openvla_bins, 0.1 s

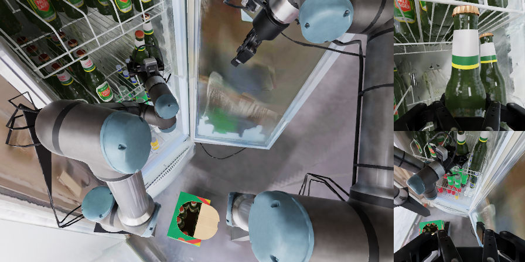R 127 -229 635, -41 31 86, 39 -79 47, 52. L -235 -305 846, -45 -75 49, 89 -31 34, 67. Camera 1695, 2 -51 -86

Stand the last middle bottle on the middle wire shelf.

128 128 128 128 128 128 152 126 126 129 125 131 126 77
